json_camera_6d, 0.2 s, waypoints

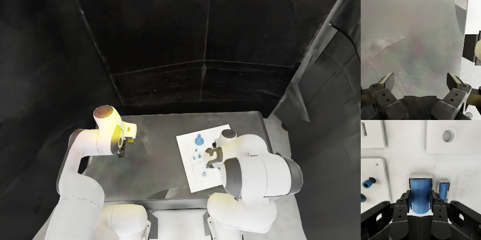R 255 281 1201, 6 66 75, 97 -22 11, 30. L -278 137 991, 0 51 86, 3 86 -51, 85. Camera 1222, -2 -52 -85
{"right": {"position": [0.255, 0.281, 1.201], "rotation": [-0.238, -0.722, 0.650, 0.970, -0.216, 0.115], "gripper": 0.030}, "left": {"position": [-0.278, 0.137, 0.991], "rotation": [1.000, -0.024, 0.012, 0.026, 0.858, -0.514], "gripper": 0.085}}

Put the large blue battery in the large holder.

{"right": {"position": [0.255, 0.278, 1.196], "rotation": [-0.239, -0.731, 0.640, 0.970, -0.214, 0.117], "gripper": 0.044}, "left": {"position": [-0.278, 0.137, 0.991], "rotation": [1.000, -0.023, 0.012, 0.026, 0.858, -0.514], "gripper": 0.085}}
